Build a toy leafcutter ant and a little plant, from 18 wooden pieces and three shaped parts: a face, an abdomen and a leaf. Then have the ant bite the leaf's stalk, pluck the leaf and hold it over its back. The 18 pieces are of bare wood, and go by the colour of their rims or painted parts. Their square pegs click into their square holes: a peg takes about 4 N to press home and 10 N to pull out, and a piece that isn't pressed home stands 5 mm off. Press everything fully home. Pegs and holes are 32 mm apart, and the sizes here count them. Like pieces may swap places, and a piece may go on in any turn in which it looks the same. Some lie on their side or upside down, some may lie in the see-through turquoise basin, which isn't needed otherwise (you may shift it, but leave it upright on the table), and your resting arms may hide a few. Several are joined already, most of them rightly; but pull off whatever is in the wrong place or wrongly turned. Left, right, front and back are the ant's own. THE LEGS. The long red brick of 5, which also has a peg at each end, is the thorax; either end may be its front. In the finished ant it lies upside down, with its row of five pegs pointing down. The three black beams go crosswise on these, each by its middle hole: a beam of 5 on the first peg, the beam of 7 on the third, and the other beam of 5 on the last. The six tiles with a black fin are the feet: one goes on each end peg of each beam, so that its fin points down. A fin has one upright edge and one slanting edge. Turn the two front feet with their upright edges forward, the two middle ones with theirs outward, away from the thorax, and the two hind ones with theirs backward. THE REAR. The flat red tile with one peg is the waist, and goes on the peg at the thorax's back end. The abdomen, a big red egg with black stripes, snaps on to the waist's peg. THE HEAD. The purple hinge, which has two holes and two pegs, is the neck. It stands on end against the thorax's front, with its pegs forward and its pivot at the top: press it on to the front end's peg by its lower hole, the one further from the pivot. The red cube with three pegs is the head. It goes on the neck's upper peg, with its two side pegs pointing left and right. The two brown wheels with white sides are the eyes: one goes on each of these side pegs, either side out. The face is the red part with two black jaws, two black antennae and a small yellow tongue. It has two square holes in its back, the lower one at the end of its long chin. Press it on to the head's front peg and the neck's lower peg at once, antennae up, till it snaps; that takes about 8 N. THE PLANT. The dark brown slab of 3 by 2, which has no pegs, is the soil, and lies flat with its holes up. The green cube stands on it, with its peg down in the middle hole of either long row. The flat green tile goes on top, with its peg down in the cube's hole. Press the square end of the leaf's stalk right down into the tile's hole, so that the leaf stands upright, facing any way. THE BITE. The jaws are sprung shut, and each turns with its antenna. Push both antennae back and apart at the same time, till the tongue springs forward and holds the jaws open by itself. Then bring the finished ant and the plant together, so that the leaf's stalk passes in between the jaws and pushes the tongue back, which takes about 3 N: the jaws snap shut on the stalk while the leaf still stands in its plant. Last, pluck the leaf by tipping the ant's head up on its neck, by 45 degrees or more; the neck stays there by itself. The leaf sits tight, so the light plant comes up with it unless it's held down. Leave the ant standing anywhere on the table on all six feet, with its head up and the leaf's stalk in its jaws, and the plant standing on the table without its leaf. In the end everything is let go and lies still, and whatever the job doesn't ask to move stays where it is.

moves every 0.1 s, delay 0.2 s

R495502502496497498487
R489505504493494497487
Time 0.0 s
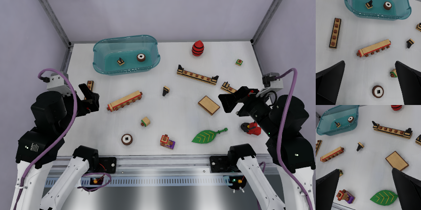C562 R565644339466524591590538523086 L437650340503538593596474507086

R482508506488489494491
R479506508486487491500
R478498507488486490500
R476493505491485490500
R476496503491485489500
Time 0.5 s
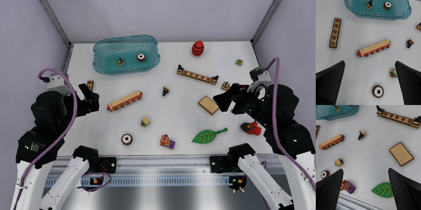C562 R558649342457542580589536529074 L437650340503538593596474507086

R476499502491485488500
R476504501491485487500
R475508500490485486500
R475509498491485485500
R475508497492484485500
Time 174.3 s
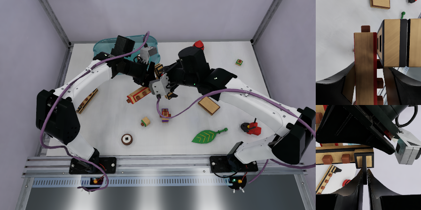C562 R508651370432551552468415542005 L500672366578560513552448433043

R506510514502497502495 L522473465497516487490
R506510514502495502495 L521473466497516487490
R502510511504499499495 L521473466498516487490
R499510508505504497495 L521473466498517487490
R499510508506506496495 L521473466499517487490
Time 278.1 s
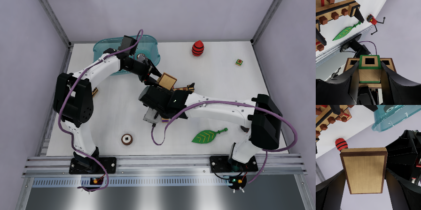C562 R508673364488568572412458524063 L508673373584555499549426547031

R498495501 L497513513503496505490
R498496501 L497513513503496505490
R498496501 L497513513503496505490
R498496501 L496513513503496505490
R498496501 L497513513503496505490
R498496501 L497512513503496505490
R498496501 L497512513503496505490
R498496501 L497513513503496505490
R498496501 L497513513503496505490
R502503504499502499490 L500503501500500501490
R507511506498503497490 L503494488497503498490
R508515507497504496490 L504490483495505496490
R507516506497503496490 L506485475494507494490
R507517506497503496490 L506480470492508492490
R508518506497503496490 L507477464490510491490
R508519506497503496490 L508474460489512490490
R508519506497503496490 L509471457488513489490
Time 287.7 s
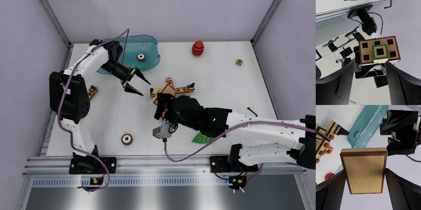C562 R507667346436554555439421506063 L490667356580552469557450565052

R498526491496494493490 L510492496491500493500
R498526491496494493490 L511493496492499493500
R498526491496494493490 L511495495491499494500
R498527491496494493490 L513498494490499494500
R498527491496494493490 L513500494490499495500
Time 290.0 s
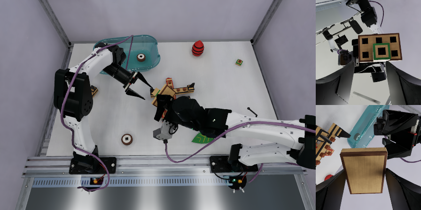C562 R506669345435555553438422505063 L492668354581546464557455569052

R501519496498497495490 L506496500494498496500
R501519496498498495490 L506496500495499496500
R500516497498498495490 L505497501496499497500
R499515497498498496490 L503498501
R499515497498498496490 L501498500
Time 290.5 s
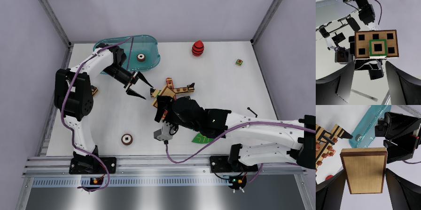C562 R507670345435556552437423505063 L494667354583542463555456571052

R499515497498498496490 L501498500
R499515497498498496490
R499514497498498496490
R499515497498498496490 L507497504
R499514497498498496490 L513494508
R500513497498498496490 L516501504
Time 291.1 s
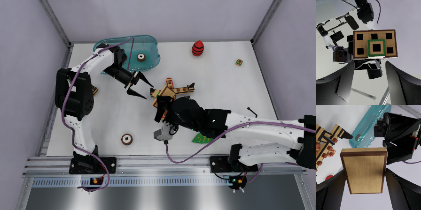C562 R507670345436556552437423505063 L494667354583542463554457572052

R500513497498498496490 L517504501
R500512497498498496490 L514506498
R500512497498498496490 L510507497
R500512497498498496490 L508504498
R500512498498498496490 L506499498504499498500
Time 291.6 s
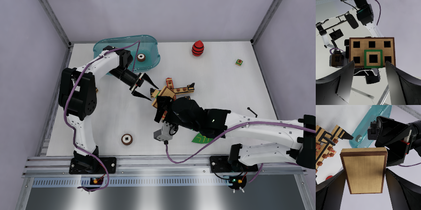C562 R506671345435556552437423505063 L500672353582541460555461573052

R501512498499499496490 L506497498504500498500
R501512498499499496490 L506496496504500498500
R501512498499499496490 L505494497505500498500
R500512498498498496490 L504495496504500498500
R500512498498499496490 L503493497505500498500
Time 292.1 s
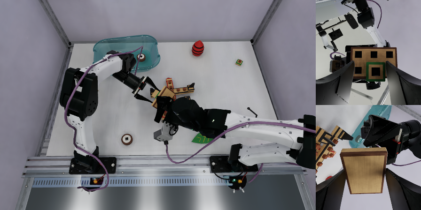C562 R506671344435556551437423504063 L502675352582541460555461574052

R501512498498499496490 L502492497505500498500
R501512498499499496490 L501490498505500498500
R501511498499499497490 L501489498505500498500
R501511498499499497490 L500489499504500498500
R501511498499499497490 L500489498504500498500
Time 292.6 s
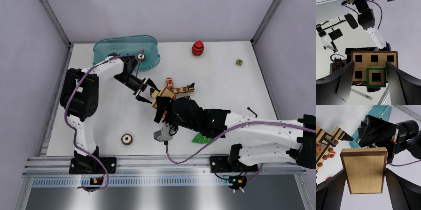C562 R506671344435557551436423504063 L503676351582541460555461574052

R501511498499499497490 L500489498504500498500
R501510499499499497490 L500489498504500498500
R501509499499499497490 L500488499504500498500
R500506499 L500488499504500498500
R500505499 L500488498504500498500
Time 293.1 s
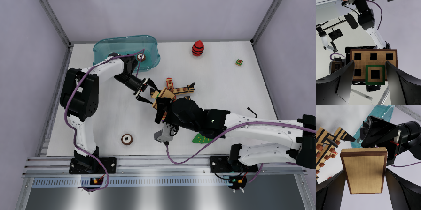C562 R507672344436558550435424505063 L503676351582541460555461574052

R500505499 L500488499504500498500
R500505499 L499488499504500498500
R500505499 L499488498504500498500
R500505499 L500488499505500498500
R500504499 L500488498504500498500
R500504499 L499488499504500498500
R500502500 L499488498504500498500
L499488498504500498500
L499488498505500498500
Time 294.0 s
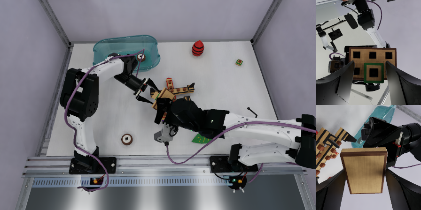C562 R506673344436559550434425504063 L503676351582541460555461574052

L499488498504500498500
L499488498504500498500
L500488499504500498500
L500488499504500498500
L500488499504500498500
L500488499504500498500
L499485498504500498500
L499482498504500498500
L500485499503500499500
L500490499
L500493500
L500493501
L500493501
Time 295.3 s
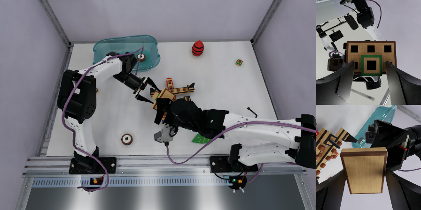C562 R506674344436559550434425505063 L503673351583541462555458573052

L500493501
L500494501
L500494501
L501494502
L501494502
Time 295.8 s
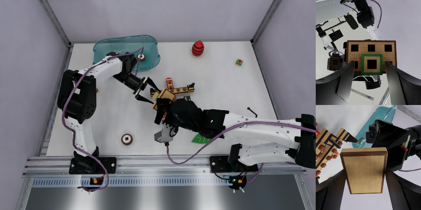C562 R507674344437559550434425505063 L503673350582541461555459573052

L501494502
L501494502
L501494502
L501494502
L500495501
L500497500
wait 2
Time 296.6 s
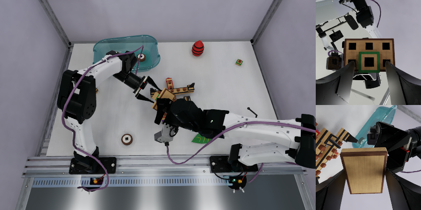C562 R507674344437559550434425505063 L503672351583541462555458573052

hold
L500503500
L500506501
L500506501
L500506500
L500506500
L500506500
L500506500
L500506500
L500505500
L499505499
L499505499
L499505498
